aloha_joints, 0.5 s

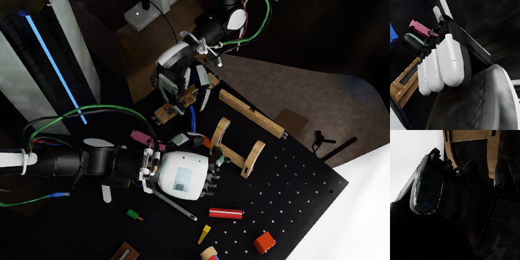R joints -32 -77 64 -143 -34 126, 446 56 100, -11 98 -17, -99 -12 -2, 23, tips 38 96 69, 39 48 74, 24 75 5, 40 72 -8, 55 70 -20. L joints 66 -59 65 60 -71 117, 345 108 64, 66 -39 -64, -51 -86 1, 24, tips 17 -98 81, 18 -47 82, 14 -73 18, 31 -73 7, 48 -74 -3. Camera 647 -201 913, -28 30 -91, 73 68 0
[1.150, -1.024, 1.135, 1.055, -1.234, 2.042, 0.25, 0.017, -0.098, 0.081, 0.018, -0.047, 0.082, 0.014, -0.073, 0.018, 0.031, -0.073, 0.007, 0.048, -0.074, -0.003, -0.563, -1.348, 1.117, -2.495, -0.592, 2.201, 0.25, 0.038, 0.096, 0.069, 0.039, 0.048, 0.074, 0.024, 0.075, 0.005, 0.040, 0.072, -0.008, 0.055, 0.070, -0.020]

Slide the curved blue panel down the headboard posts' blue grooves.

[1.150, -1.024, 1.135, 1.054, -1.235, 2.043, 0.23, 0.017, -0.098, 0.081, 0.018, -0.048, 0.081, 0.014, -0.073, 0.018, 0.031, -0.073, 0.007, 0.048, -0.074, -0.003, -0.571, -1.406, 1.156, -2.469, -0.599, 2.182, 0.32, 0.039, 0.095, 0.069, 0.039, 0.048, 0.074, 0.024, 0.075, 0.005, 0.040, 0.072, -0.008, 0.055, 0.070, -0.020]
